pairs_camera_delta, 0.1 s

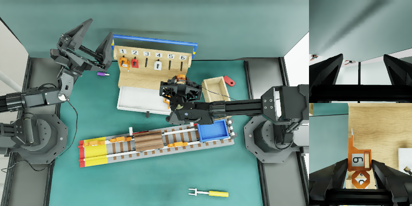R 103 -90 952, 8 -57 82, -99 -12 2, 36. L -150 -201 669, 52 -85 -11, -60 -27 -75, 66. Camera 1035, 1 -33 -94

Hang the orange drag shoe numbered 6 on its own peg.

R: position x=-1 y=-3 z=+0 rotation rx=-7.1 ry=-0.6 rz=+0.6 grip=-36 | L: position x=+0 y=+0 z=+0 grip=+1
